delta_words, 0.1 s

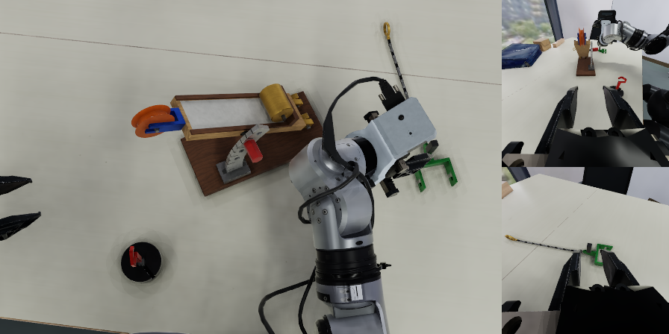R 208 623 261, 79 50 35, 40 0 -92, 28. L -244 564 174, 90 23 37, 38 -1 -92, 36. Camera 681, 0 94 35, 100 0 0

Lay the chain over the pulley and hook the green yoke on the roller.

R right 1 down 1 tipaway 0 close 1 L right 0 tipaway 0 open 1
